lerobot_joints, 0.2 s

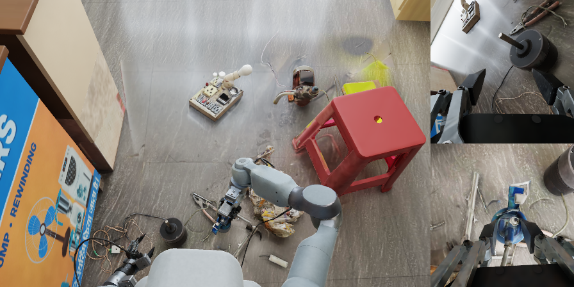R joints 7 67 -81 66 10 26 -64, 373 -66 160, -42 21 -88, 46 89 -1, 36. L joints 117 -64 -35 -111 31 -10 7, 264 237 194, 78 -31 -54, -62 -51 -60, 69. Camera 20 -23 1560, 46 1 -89, 5 -100 2
{"right_j1.pos": 7.1, "right_j2.pos": 67.1, "right_j3.pos": -81.0, "right_j4.pos": 65.5, "right_j5.pos": 10.1, "right_j6.pos": 26.5, "right_j7.pos": -64.3, "right_grip.pos": 35, "left_j1.pos": 117.2, "left_j2.pos": -64.1, "left_j3.pos": -34.8, "left_j4.pos": -111.4, "left_j5.pos": 31.4, "left_j6.pos": -9.9, "left_j7.pos": 7.4, "left_grip.pos": 68}

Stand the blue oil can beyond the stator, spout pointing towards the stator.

{"right_j1.pos": 6.7, "right_j2.pos": 63.5, "right_j3.pos": -76.5, "right_j4.pos": 69.4, "right_j5.pos": 14.6, "right_j6.pos": 14.1, "right_j7.pos": -62.6, "right_grip.pos": 0, "left_j1.pos": 117.2, "left_j2.pos": -64.1, "left_j3.pos": -34.8, "left_j4.pos": -111.4, "left_j5.pos": 31.4, "left_j6.pos": -9.9, "left_j7.pos": 7.4, "left_grip.pos": 69}
